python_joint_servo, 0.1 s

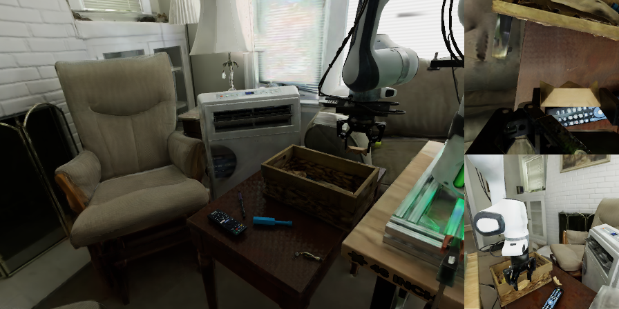R joints -25 22 0 -163 5 185 46, 292 -148 131, -1 0 -100, 97 26 -1, 61. Camera -13 666 512, 68 -59 -43, -68 -73 -7
arm.servo_j([-0.436, 0.376, -0.004, -2.846, 0.083, 3.225, 0.798])
arm.gripper.move(0.061)

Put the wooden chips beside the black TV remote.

arm.servo_j([-0.477, 0.617, 0.022, -2.736, 0.058, 3.366, 0.776])
arm.gripper.move(0.021)
